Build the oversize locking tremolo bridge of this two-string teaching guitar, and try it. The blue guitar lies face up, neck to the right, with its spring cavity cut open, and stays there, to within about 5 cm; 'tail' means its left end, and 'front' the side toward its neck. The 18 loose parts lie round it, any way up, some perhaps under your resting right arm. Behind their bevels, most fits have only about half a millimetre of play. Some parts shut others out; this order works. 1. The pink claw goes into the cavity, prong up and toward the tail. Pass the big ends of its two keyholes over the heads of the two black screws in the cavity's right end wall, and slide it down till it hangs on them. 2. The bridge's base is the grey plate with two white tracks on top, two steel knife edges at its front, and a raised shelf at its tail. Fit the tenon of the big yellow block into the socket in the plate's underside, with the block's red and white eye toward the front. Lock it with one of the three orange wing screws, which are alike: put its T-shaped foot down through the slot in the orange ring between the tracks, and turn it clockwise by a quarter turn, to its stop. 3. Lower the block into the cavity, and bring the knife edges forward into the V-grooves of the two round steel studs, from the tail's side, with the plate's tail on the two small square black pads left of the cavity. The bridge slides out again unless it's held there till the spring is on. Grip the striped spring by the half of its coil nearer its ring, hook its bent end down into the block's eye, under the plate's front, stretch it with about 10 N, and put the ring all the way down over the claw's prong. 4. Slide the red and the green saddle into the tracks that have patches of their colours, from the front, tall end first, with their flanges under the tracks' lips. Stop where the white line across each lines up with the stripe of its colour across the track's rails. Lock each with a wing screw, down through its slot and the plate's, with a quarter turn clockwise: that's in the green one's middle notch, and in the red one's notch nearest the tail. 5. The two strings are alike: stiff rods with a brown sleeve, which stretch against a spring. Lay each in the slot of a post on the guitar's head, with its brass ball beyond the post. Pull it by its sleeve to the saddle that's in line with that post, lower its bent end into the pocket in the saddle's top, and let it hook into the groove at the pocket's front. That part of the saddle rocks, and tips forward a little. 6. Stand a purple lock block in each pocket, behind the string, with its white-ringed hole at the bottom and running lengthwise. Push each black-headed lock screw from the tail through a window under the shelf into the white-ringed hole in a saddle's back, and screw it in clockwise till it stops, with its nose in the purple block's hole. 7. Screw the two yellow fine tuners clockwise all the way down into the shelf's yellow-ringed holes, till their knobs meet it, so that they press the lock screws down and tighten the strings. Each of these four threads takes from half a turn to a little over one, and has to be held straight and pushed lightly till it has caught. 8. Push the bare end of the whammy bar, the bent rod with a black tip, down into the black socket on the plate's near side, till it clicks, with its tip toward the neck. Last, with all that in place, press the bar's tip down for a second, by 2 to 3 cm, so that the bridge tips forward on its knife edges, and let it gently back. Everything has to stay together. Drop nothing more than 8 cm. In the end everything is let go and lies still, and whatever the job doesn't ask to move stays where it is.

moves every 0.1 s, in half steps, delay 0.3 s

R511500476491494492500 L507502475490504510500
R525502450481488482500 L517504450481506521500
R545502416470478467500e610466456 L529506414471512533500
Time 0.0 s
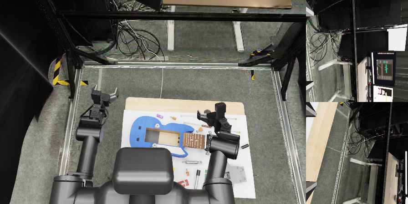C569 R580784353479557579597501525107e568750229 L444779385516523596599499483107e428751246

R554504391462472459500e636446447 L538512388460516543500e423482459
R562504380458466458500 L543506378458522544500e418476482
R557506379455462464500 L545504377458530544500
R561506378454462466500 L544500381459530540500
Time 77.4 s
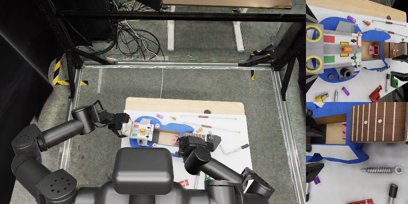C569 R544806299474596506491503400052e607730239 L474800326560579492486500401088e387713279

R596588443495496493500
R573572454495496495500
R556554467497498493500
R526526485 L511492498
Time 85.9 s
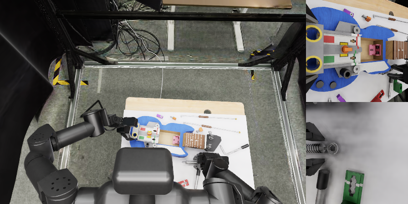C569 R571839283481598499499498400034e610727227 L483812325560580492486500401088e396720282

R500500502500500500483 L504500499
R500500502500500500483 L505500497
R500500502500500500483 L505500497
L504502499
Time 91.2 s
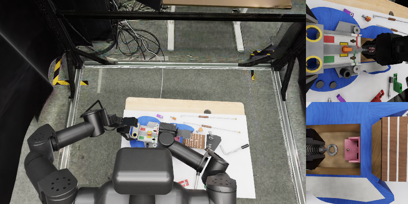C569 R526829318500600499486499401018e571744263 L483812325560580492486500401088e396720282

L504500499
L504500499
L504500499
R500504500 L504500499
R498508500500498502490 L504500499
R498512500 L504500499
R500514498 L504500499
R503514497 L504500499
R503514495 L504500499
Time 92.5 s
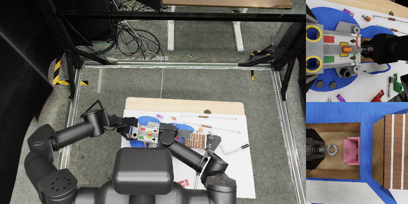C569 R527832319500600499487499401018e570745263 L483812325560580492486500401088e396720282

R528502494 L504500499
R530502494 L504500499
R530502494 L504500499
R528502494 L504500499
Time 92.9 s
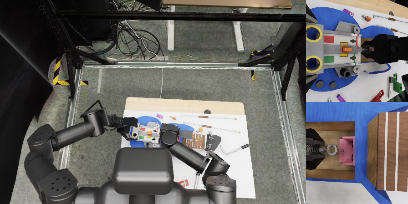C569 R529833318499600499487499401018e572745262 L483812325560580492486500401088e396720282

R526504493 L504500499
R526504493 L504500499
R530504492 L504500499
R530504492 L504500499
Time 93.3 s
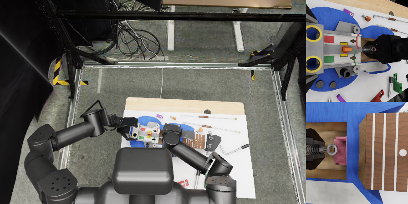C569 R532832318498600500488499401018e575744261 L483812325560580492486500401088e396720282

R526504493 L504500499
R522504494 L504500499
R520506494 L504500499
R520506494 L504500499
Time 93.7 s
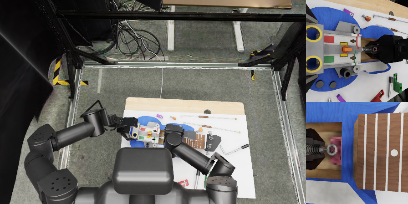C569 R534832318498600500488500401018e576744260 L483812325560580492486500401088e396720282

R520504494 L504500499
R520504494 L504500499
R520504494 L504500499
R520506494 L504500499
R516506493497506497490 L504500499
R512506492497506497490 L504500499
R514504493497506497490 L504500499
R516504493497504497490 L504500499
R513508495498504502490 L504500499
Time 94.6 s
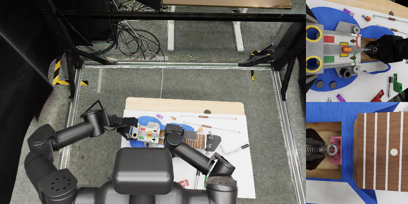C569 R533832318498600499487499401018e576744260 L483812325560580492486500401088e396720282

R511514494499502504490 L504500499
R511514496499502504490 L504500499
R513514495499504504490 L504500499
R513516495499502506490 L504500499
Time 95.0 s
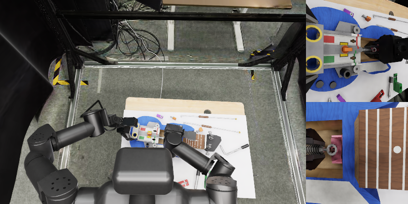C569 R532833318495600499486499401018e576744259 L483812325560580492486500401088e396720282

R511516496500502508490 L504500499
R507514495501502506490 L504500499
R507510497501502504490 L504500499
R502506498501500504490 L504500499
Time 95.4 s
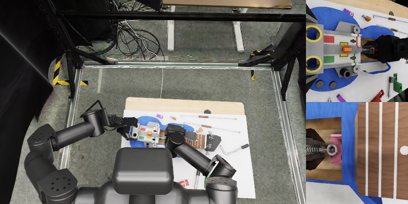C569 R531835318489599499486498401018e577745258 L483812325560580492486500401088e396720282

R496502499502498502490 L504500499
R496502499 L504500499
L504500499
L504500499
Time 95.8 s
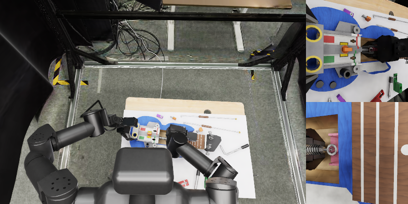C569 R531835318485599500486498401018e578745256 L483812325560580492486500401088e396720282

L504500499
L504500499
L504500499
L504500499
L504500499
R498502500502500500514 L504500499
R498502500502500500506 L504500499
L504500499
L504500499
L504500499
L504500499
